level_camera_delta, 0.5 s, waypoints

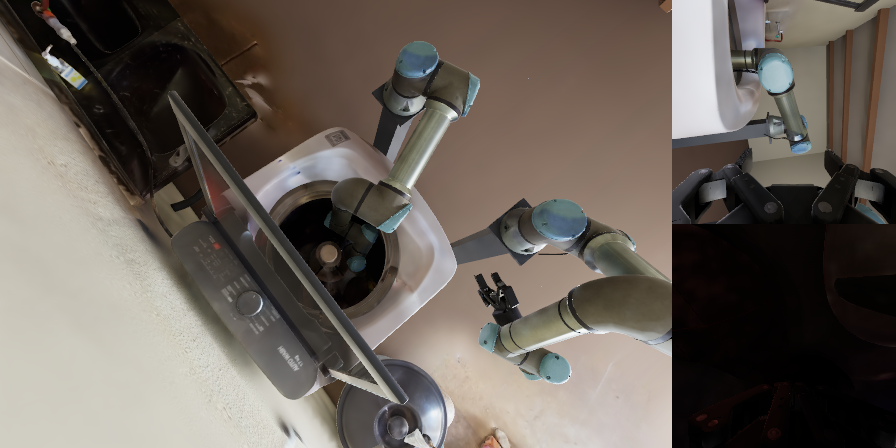R 16 1772 326, -24 71 66, -92 5 -39, 0. L 453 1140 57, -43 -5 90, 13 -99 1, 88. Camera 1806, 0 98 18, 100 0 0

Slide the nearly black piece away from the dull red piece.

R498501503501498499500 L500500500
